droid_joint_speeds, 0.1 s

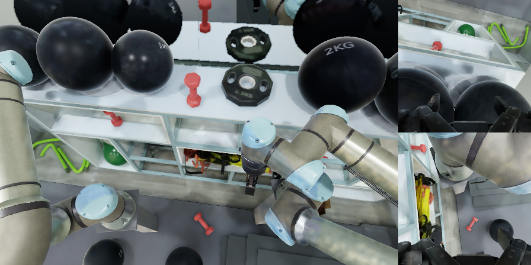R joints 132 -133 132 -82 -92 -28, 38 -161 847, -9 -11 -99, -95 32 5, 87. L joints 109 -113 106 -109 -100 18, 376 590 1057, 47 -2 -88, 1 100 -1, 88. Camera -172 19 1629, 46 -1 -89, -7 -100 -2

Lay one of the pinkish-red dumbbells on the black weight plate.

[0.02, 0.04, -0.01, 0.00, 0.00, 0.03, 0.00, 0.00, 0.00, 0.00, 0.00, 0.00, 0.00, 0.00]
